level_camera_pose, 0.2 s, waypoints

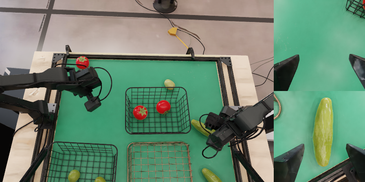R 361 924 230, -11 98 17, 50 -10 86, 68. L -180 889 385, 32 93 18, 49 0 -87, 79. Camera 1019, 2 91 41, 100 -2 0
R590731307489598517550490586068 L455722346532593518549500413079

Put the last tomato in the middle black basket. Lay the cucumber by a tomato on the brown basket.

R590731307489598517550490586069 L447723362524595520557503418080
